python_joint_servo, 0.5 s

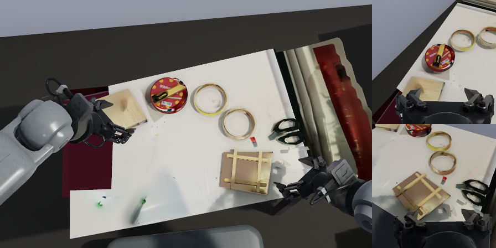R joints -14 5 -71 116 66 -12 9, 348 -275 85, 45 31 -84, 59 -81 1, 89. L joints 13 -39 42 -95 -46 42 12, 516 124 137, 38 -43 -82, -79 -60 -5, 89. Camera 114 6 1124, 35 -4 -94, -10 -99 0
right.servo_j([-0.243, 0.082, -1.238, 2.027, 1.149, -0.212, 0.156])
right.gripper.move(0.089)
left.servo_j([0.224, -0.676, 0.733, -1.654, -0.806, 0.725, 0.217])
left.gripper.move(0.089)

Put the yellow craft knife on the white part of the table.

left.servo_j([0.038, -0.891, 0.915, -1.366, -0.744, 0.678, 0.403])
